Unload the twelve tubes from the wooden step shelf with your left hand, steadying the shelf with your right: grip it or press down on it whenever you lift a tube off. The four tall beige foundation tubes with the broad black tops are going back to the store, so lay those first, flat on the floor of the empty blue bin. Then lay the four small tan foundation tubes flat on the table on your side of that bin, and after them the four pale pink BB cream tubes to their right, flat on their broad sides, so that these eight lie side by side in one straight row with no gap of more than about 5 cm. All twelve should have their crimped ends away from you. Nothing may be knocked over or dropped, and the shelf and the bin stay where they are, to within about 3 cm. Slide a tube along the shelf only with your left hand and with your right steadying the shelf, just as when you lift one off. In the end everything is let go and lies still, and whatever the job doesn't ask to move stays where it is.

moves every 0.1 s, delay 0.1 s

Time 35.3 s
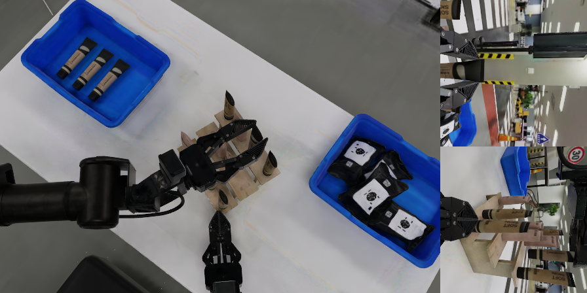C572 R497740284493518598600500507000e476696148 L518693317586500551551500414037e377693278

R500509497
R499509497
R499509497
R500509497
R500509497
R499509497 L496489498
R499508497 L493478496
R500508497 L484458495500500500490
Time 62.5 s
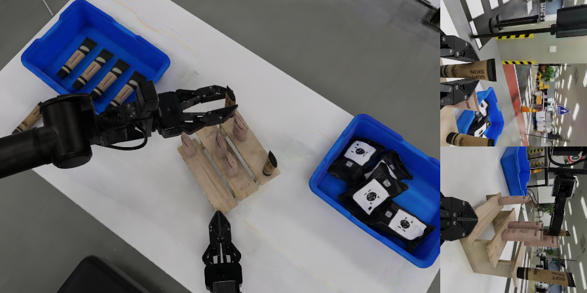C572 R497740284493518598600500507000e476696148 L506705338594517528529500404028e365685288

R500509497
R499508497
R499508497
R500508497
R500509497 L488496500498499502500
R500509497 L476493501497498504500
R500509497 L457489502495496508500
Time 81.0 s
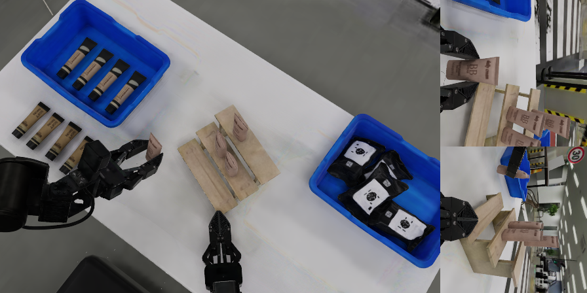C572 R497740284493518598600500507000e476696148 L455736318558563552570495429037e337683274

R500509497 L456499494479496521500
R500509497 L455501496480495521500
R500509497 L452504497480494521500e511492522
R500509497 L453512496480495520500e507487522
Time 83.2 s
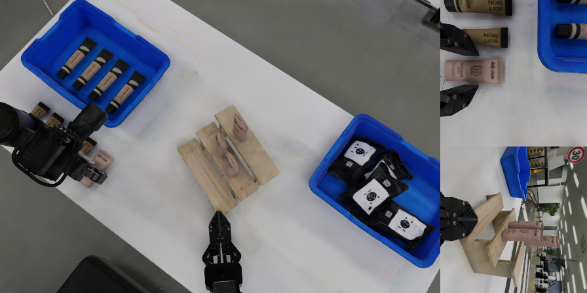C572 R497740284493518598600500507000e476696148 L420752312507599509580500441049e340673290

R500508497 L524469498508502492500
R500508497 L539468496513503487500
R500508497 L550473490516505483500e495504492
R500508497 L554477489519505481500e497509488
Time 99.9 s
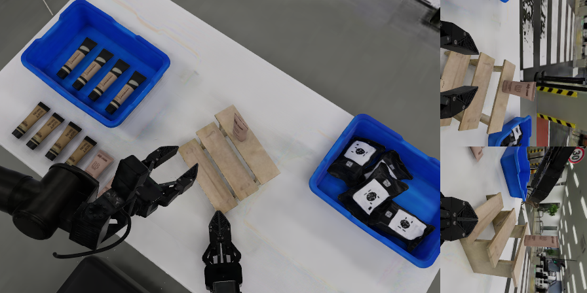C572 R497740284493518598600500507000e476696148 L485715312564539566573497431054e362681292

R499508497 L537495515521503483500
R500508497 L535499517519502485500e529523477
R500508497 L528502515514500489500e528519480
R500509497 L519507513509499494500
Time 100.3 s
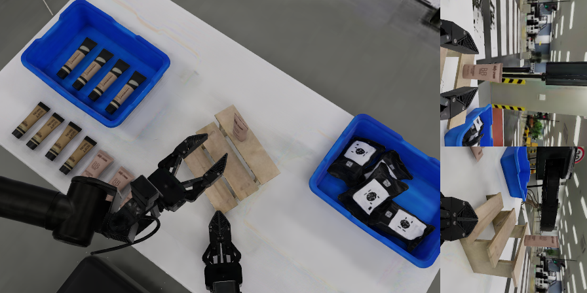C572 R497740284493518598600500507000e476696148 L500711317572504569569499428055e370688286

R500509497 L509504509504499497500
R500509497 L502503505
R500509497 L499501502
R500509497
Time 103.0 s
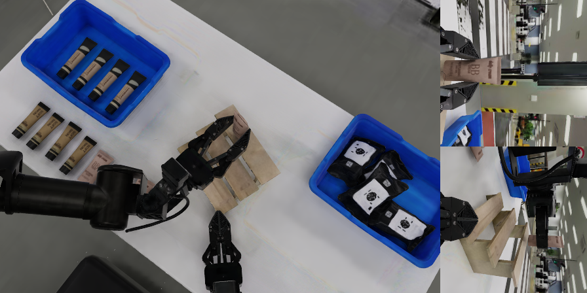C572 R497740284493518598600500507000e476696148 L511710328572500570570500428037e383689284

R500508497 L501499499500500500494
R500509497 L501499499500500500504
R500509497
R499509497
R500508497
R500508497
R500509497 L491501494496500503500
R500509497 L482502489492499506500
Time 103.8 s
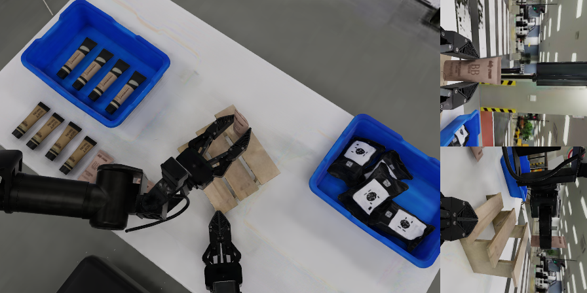C572 R497740284493518598600500507000e476696148 L510711327571503570570500429037e380688285

R500509497 L471504479486499511500
R500509497 L465508471481499515500
R500508497 L464509467478499518500
R500508497 L466512466477498519500
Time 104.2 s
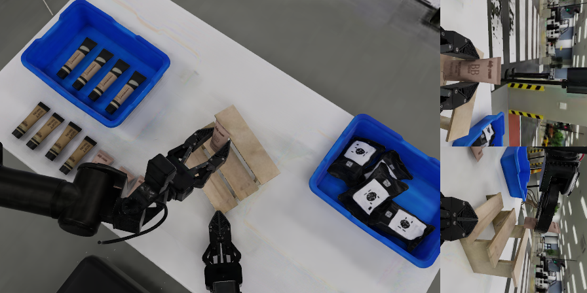C572 R497740284493518598600500507000e476696148 L495717318564538567573498432037e371685289

R500508497 L468513468477498519500e495498502
R500509497 L468516471477498519500e501500500
R500509497 L468520471476497518500
R500508497 L468522471477497519500
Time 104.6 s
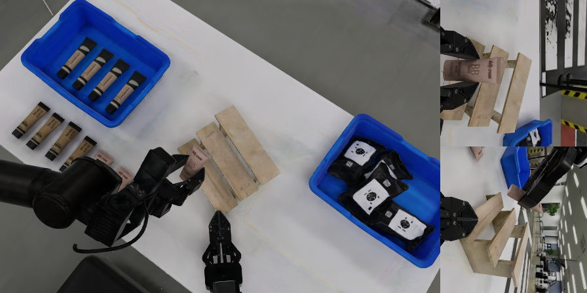C572 R497740284493518598600500507000e476696148 L480726304545575549576497435037e369683291

R500508497 L467525471478497519500
R500509497 L466528471478497519500
R500509497 L466533471480497517500
R500508497 L466535477484497516500
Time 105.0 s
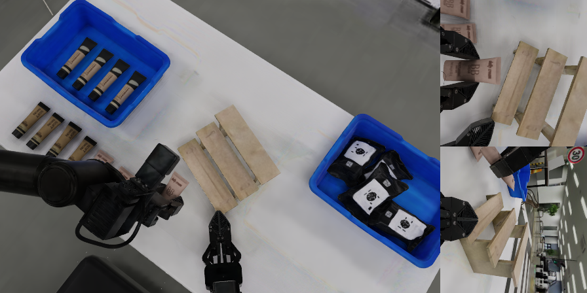C572 R497740284493518598600500507000e476696148 L467737291521595522579497439037e371681294

R500508497 L474534481488498512500e501490509
R500509497 L482530488492499509500e502492507
R500509497 L488524494496499505500
R500508497 L493520497498499503500
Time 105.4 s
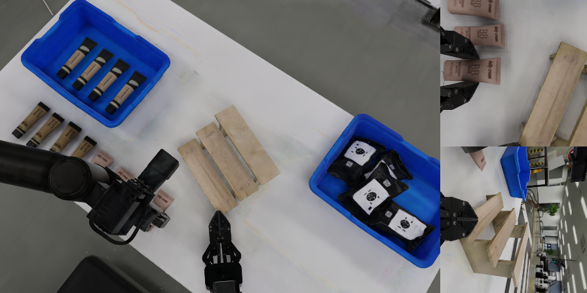C572 R497740284493518598600500507000e476696148 L459748285508599510580499441037e372677298

R500508497 L496516498499500502514e502494505
R500509497 L497513499499500501513e503491508
R500509497 L498506502500500501511
R500509497 L497503502
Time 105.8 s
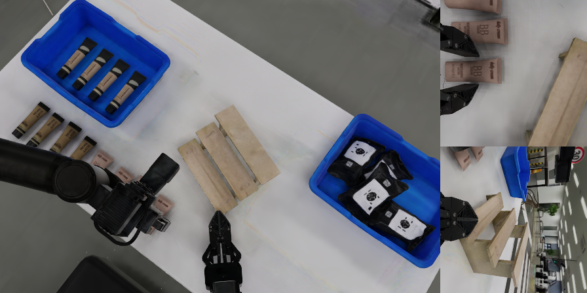C572 R497740284493518598600500507000e476696148 L458753284507599508580500441049e373675299

R500509497 L499502500
R500508497 L499502500
R500508497 L499502500
R500508497
R500508497
R500508497
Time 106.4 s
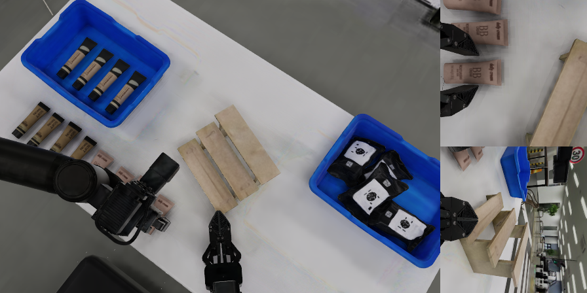C572 R497740284493518598600500507000e476695146 L458753284506599508581500441049e373675300

R499508497
R500498495 L500489500
R500487492 L500477500
R501473479 L503458502504500497500
R503463469 L505445503507500495500e496476517
R504469459500500499522 L508445502510501491514e497466523
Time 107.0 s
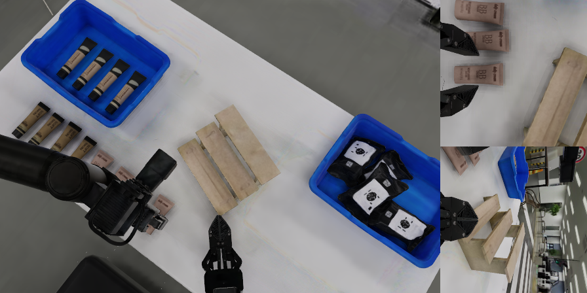C572 R497731277493520598600500507000e476691138 L458739284508599512581501442049e372670303

R503475455500500499522 L508450505514501489514
R502485462499500500540 L504465501512501492527
R501491472499499500535 L503476500509501494521e505474513
R500496486499499500525 L501488501505501497514
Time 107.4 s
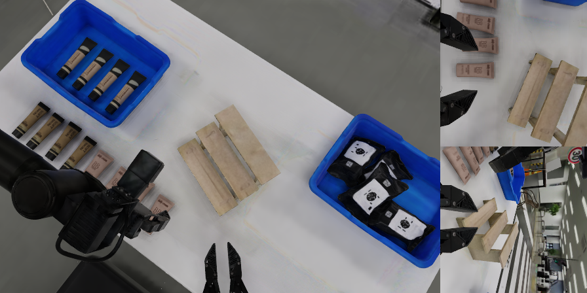C572 R498724263493520598600500507039e476683126 L461724286520594528581500442075e372660309

R500499495500500500512 L499496500502501499505
hold
hold
hold
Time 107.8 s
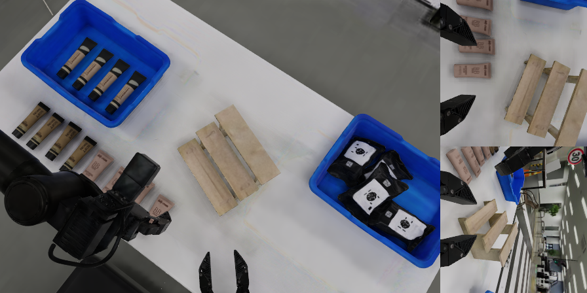C572 R498723262493520598600500507050e476681124 L461723286521593530581501441079e372657310

hold
hold
hold
hold
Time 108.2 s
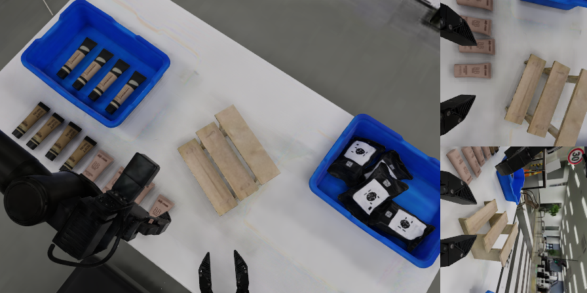C572 R498723262493520598600500507050e476681124 L461723286521593530581500441079e372657310

hold
hold
hold
hold
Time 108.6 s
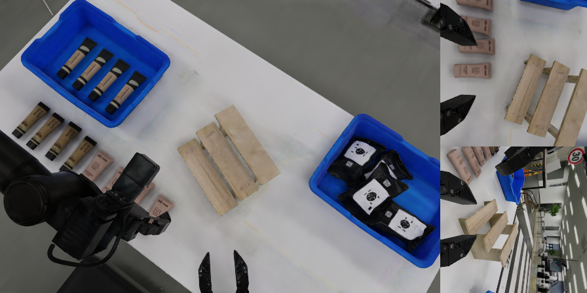C572 R498723262493520598600500507050e476681124 L461723286521593530581500441079e372657310

hold
hold
hold
hold
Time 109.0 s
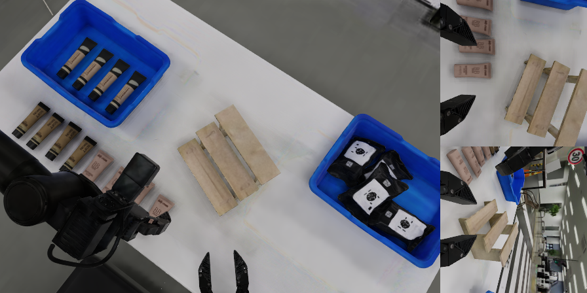C572 R498723262493520598600500507050e476681124 L461723286521593530581500441079e372657310

done
